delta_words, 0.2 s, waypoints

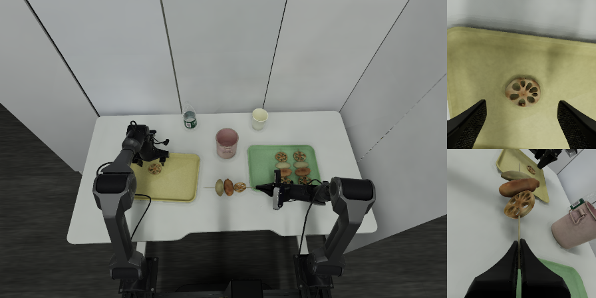R 157 968 392, -87 39 29, 0 -60 80, 1. L -281 977 501, 0 100 -2, 100 0 4, 82. Camera 1034, 1 86 50, 100 -2 0

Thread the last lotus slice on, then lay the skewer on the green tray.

R close 1 L down 7 near 1 tipaway 0 close 4
